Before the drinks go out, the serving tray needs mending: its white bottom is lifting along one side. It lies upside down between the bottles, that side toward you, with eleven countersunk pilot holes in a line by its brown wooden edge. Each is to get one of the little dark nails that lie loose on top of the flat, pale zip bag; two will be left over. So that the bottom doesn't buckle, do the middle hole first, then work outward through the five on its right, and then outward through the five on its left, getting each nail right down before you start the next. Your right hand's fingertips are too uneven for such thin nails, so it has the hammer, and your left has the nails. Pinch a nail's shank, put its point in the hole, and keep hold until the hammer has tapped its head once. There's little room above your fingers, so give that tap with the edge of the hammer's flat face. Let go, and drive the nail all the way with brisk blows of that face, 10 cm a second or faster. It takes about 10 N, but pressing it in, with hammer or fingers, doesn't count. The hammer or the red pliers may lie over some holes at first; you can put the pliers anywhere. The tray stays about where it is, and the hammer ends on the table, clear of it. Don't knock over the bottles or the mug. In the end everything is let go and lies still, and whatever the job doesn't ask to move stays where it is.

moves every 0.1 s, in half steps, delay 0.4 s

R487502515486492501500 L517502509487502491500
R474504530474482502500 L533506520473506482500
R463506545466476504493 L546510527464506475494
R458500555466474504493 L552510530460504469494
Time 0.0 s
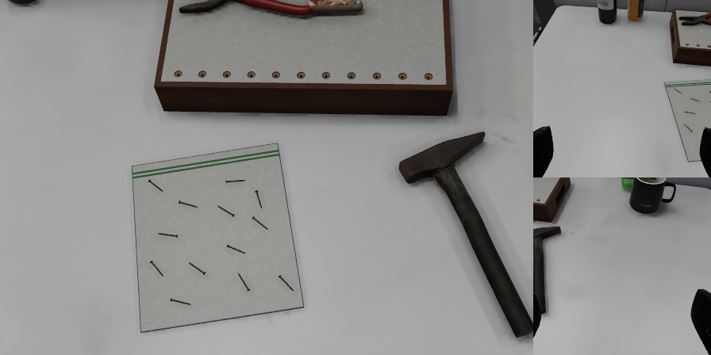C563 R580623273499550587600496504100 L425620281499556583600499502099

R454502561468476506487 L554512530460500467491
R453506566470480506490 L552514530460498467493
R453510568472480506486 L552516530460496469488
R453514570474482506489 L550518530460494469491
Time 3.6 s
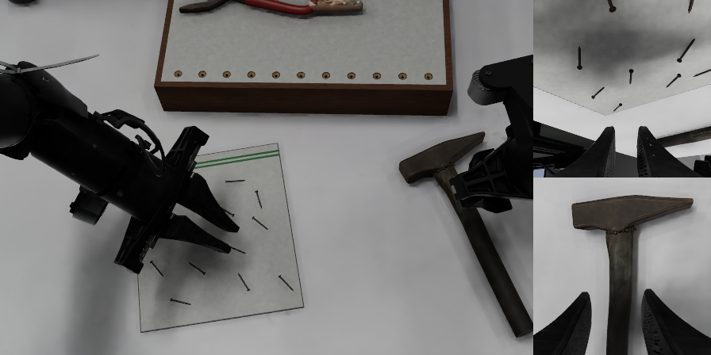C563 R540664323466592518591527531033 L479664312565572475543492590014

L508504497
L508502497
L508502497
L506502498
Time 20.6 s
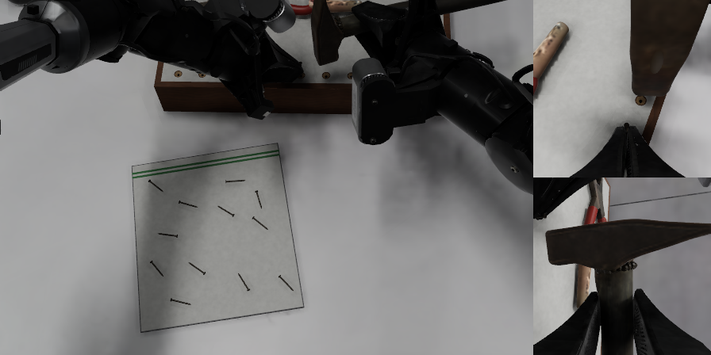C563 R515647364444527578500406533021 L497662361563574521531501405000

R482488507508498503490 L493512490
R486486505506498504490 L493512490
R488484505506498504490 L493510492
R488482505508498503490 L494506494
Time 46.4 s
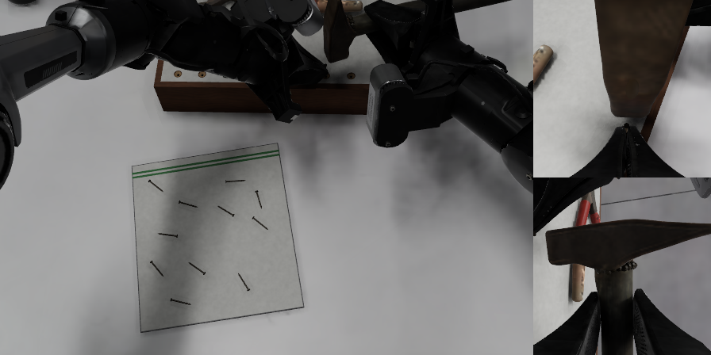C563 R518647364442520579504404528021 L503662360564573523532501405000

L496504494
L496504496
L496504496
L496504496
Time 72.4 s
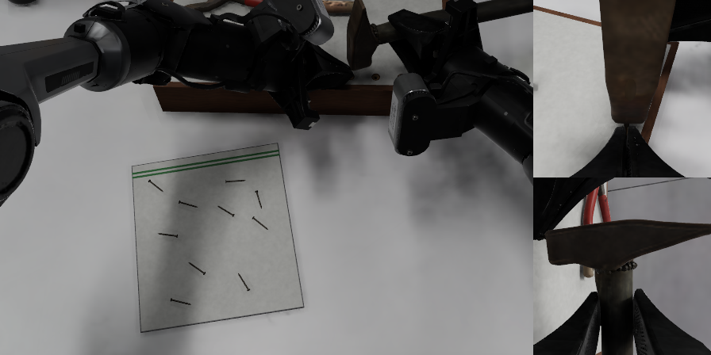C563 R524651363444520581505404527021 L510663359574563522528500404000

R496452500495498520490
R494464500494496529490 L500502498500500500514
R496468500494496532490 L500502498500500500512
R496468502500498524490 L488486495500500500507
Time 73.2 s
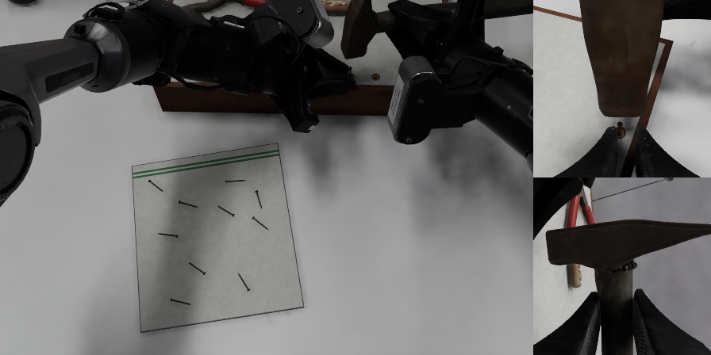C563 R523644363442517580518407533021 L510663358575563520526499404011

R484576495517500453490 L460448495471472490500
R492520501509500485490 L464448497467468490500
R502476504497500512490 L466452494465468490500
R512456503484498533490 L468454494465468492500
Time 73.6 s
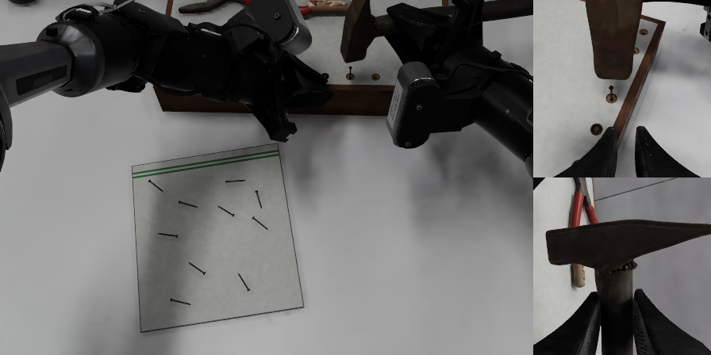C563 R523651363443521580507405530021 L502662354572567518531491405011

R517430507483498543490 L468456494465468492500
R508464505497500516490 L468458494466466494500
R496516500507500487490 L468462494466466494500
R488558497515498463490 L468462494468466496500
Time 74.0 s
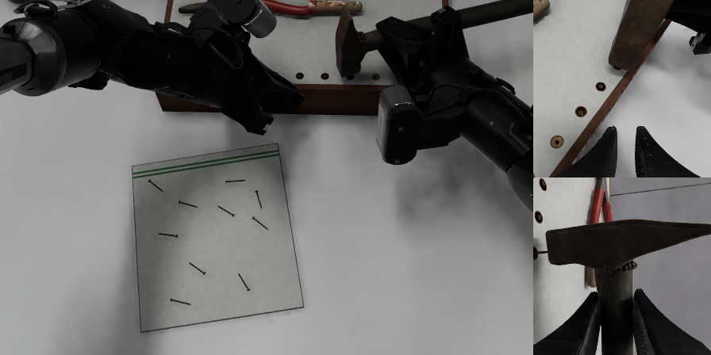C563 R521651363444520580504404527021 L495660351570569514544473415011

R483578491515498455490 L468464494468466496500
R492524497507498483490 L468466496468466498500
R504478504497498512490 L468466496468466498500
R512456505484498533490 L468468496468466500500
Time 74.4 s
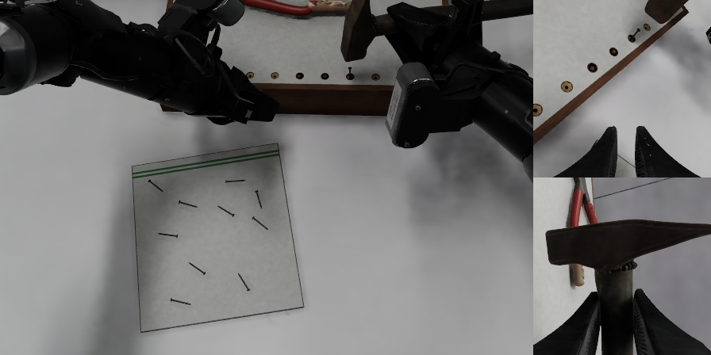C563 R523650363444520580507405529021 L488659347568573509560452435011

R516430505483500543490 L468470496470464500500
R506464504495500516490 L470472498470464502500
R496514500507500485490 L470472498470464504500
R490560497513498463490 L472472500470464504500
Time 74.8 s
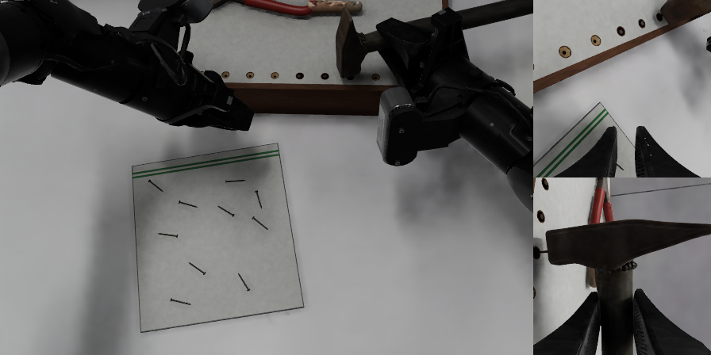C563 R522652363443520580507404528021 L481658343565576504571442459011

R485582493515498453490 L472474500472464504500
R494528496505500484490 L472474504472464506500
R504476504497500512490 L472476504474464506500
R512456505484500533490 L472478506474464508500
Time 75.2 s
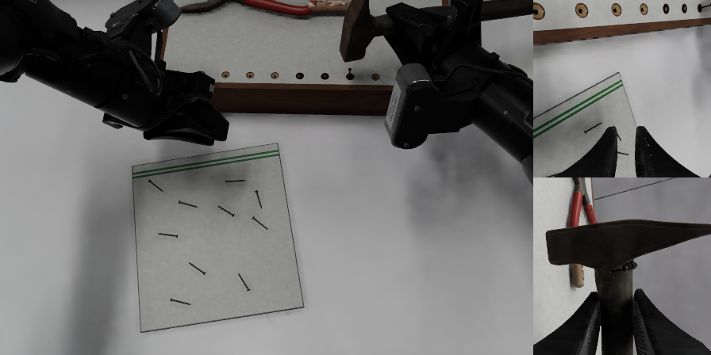C563 R522650363443519580508404528021 L475659339561580498579440488011

R516430505483498543490 L475476510474462508500
R508466503495498516490 L475478510477464510500
R498516500507498487490 L477480512477464512500
R490560495513498463490 L477484512477464512500
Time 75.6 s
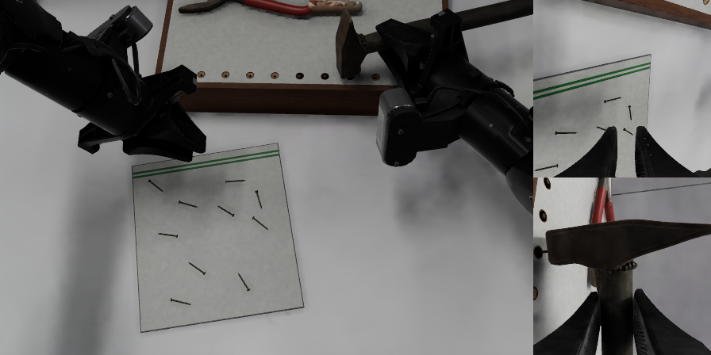C563 R522652363444520580507404528021 L469660336556582492582446516011

R483580491515500453490 L479488514475462514500
R492526497507500483490 L481494513475462514500
R504478504497500512490 L481498513475464516500
R512456503484498533490 L483502513475464516500
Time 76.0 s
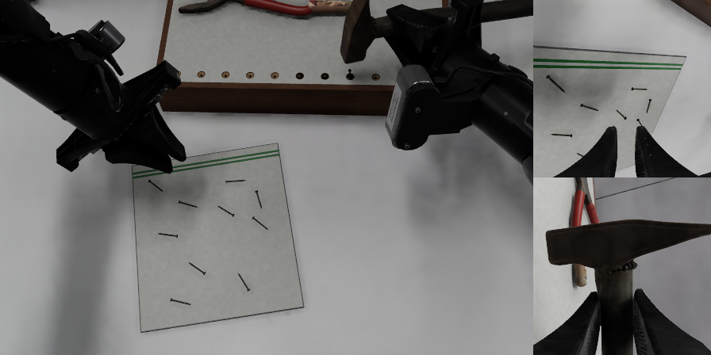C563 R523651363443519580508404529021 L464660333551585486582458540011

R516430505483498545490 L483504515475464518500
R508466503495498516490 L487506517479470516500
R496516500505498486490 L491508517483474513500
R490560495513498461490 L497508518490484507500
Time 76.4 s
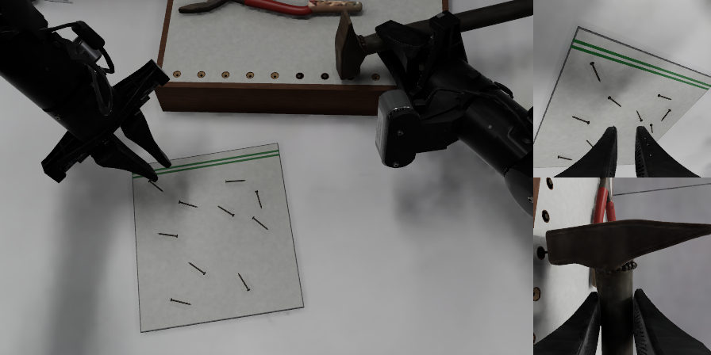C563 R521653363444519580504404526021 L460662332545587480576475559011

R483582491515500453490 L501508518496490502500
R494530496505500484490 L506498522504494498500
R504478504495500512490 L506490524506496496500
R512456503484498533490 L508486524508496495500
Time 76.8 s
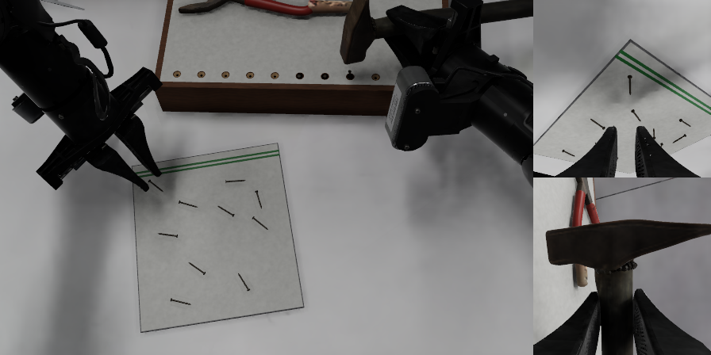C563 R522651363443519580508404528021 L457667330538588471567495574011

R516430505483498543490 L508484524510496495500
R508466503495500518490 L508484524510496495500
R498518500507500487490 L510484523510496495500
R490560495513498463490 L510484521508498495500
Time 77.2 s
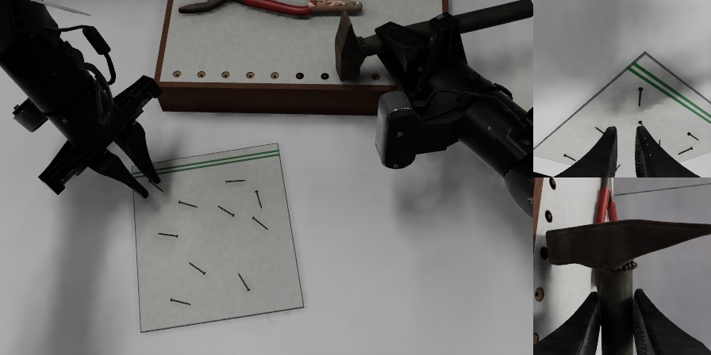C563 R522653363443520580507404528021 L456669330538587469567498575011

R485572491513498457490 L507486518508498497500
R487554493512498467490 L505490512
R494520498503500486490 L504494506
R502508500494500498490 L502496504
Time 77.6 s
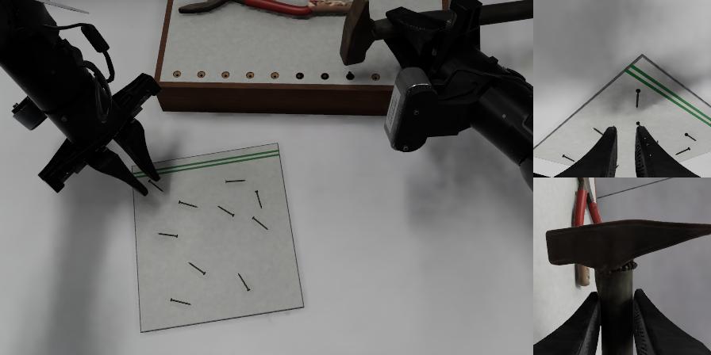C563 R523652363444519580508404529021 L457668331539587470566496575011

R506502502488500505490
R506496504488500505490
R504490504492498507490
R504484506494498506490
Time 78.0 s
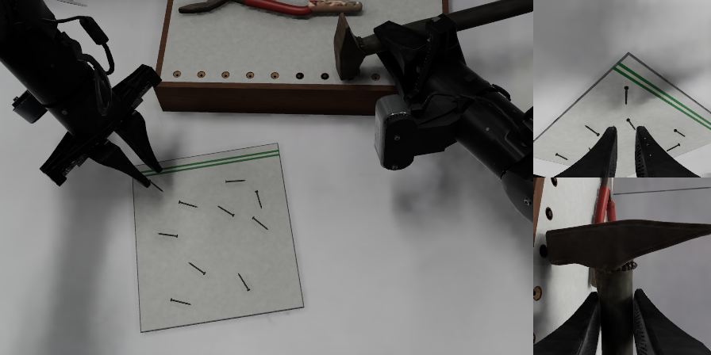C563 R521653363445518581499402521021 L457667333540588472566494575011

R502478506498498506490
R503470508499500508490
R503466508501500508490
R503466510503500508490
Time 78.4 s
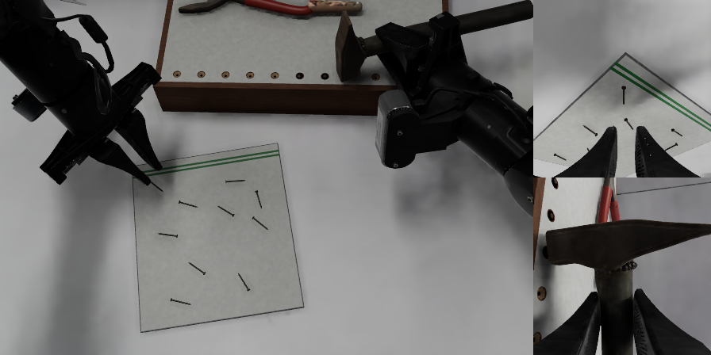C563 R521654363444521580503404527021 L457667333540588473565494575011

R503472510502500506490
R501478508
R500480506
R500480506
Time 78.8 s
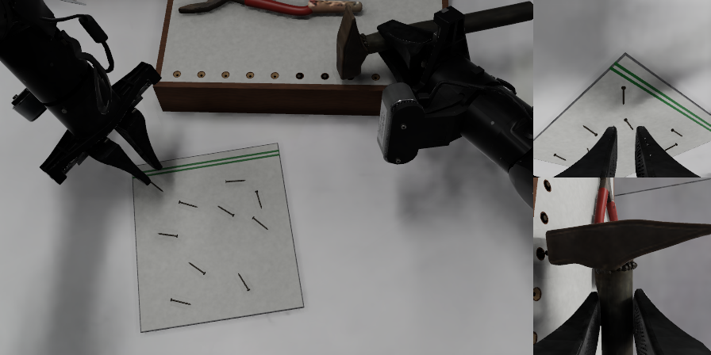C563 R522652363444521580506405529021 L457667333540588473565494575011

R500482506
R500482506
R500484506
R502488504
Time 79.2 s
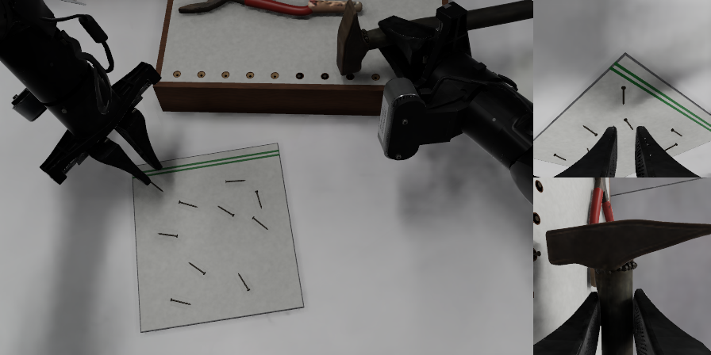C563 R522652363444521580506405530021 L457667333540588473565494575011

R502496502
hold
hold
hold
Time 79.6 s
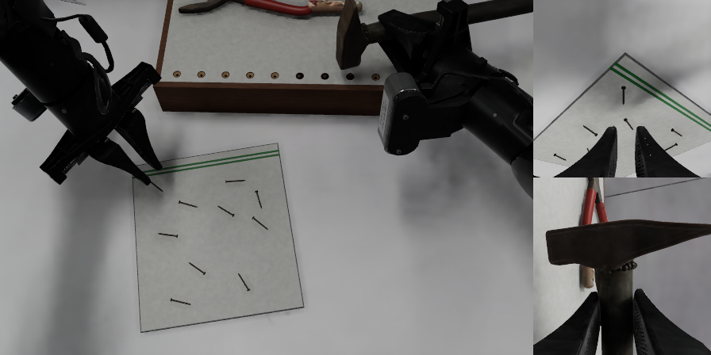C563 R522649364443519580507404528021 L457667333540588473565494575011

R506484498495500516490 L500508500498500500500
R512468495492500533490 L500516500496500500500
R506500494497500512490 L500522500
R495538492507498485490 L500526500494500500500
R489574487511498461490 L500528500492500501500
R483598481513498453490 L502528502492500501500
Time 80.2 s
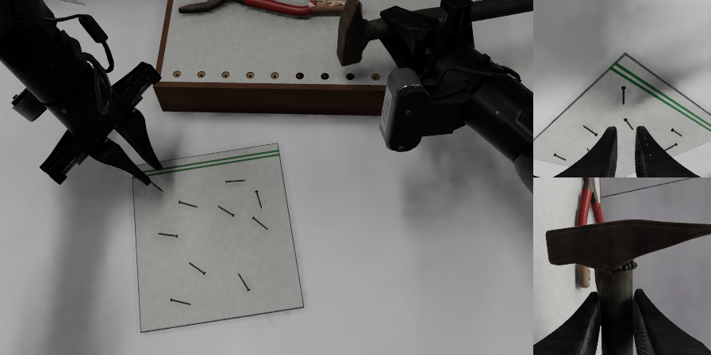C563 R522648364443518580513406531021 L457667333540588473565494575011

R491544487503500482490 L502526502
R504484496495500514490 L500524500
R512460497484500533490 L500522500
R516436497483500545490 L502520502
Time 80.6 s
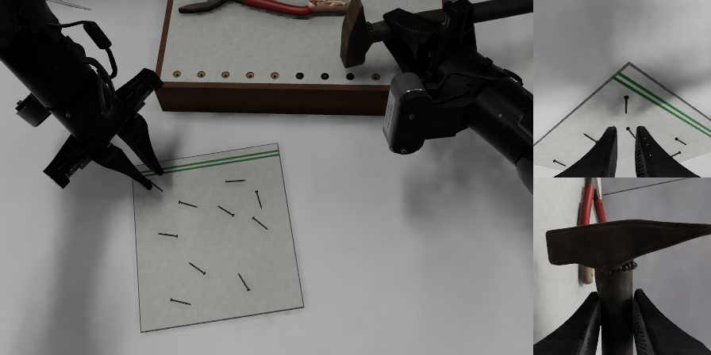C563 R522654364444520580502403526021 L457670333539587471565496576011

R508480495493500517490 L502520500
R495536490503500484490 L502518500
R489580487509500459490 L502518500
R483600481511500451490 L502518498
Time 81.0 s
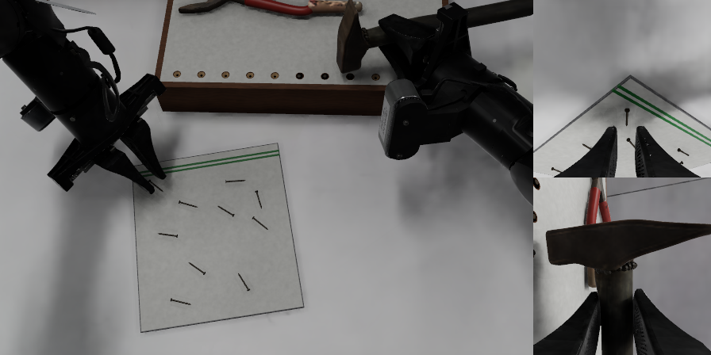C563 R522650364443517580510404528021 L457672333539587470565497576011

R493548486501500482490 L502516498
R504490496493500515490 L502514498
R512460497484498533490 L504512496
R516436497483498543490 L502510496
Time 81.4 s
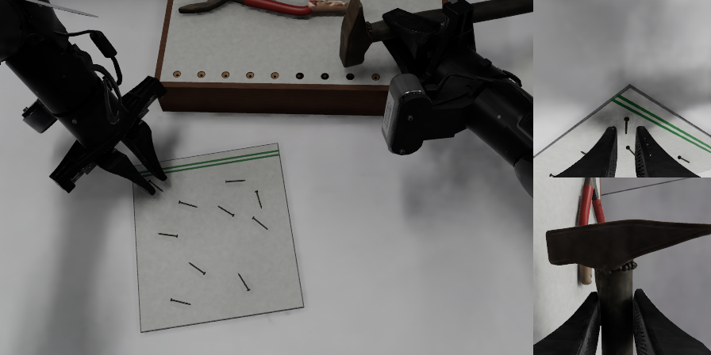C563 R522654364444520581502403525021 L457674333539587470565497576011

R508480495493500517490 L502510496
R495536490501500484490 L502510496
R489580487509500461490 L502508496
R485594483509500455490 L502506498
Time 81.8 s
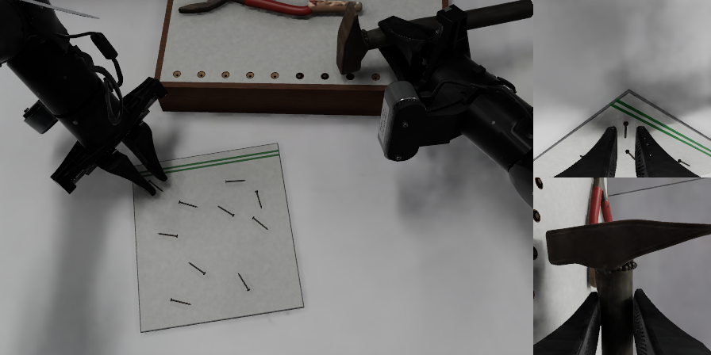C563 R522651364443517580510404528021 L457674333539587470565497576011

R487578483506500466490 L502506498
R495530490501500486490 L500506498
R502514494494500498490 L500506498
R504508496488500505490 L500504498
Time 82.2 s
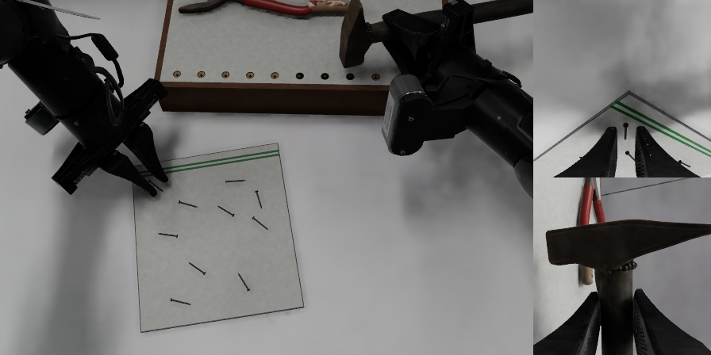C563 R522655364444520580502403525021 L457675333539587470565497576011

R504500496488500507490 L500504498
R504494498490498507490 L500504498
R504488500494498506490 L500504498
R502486500496500506490 L500504498
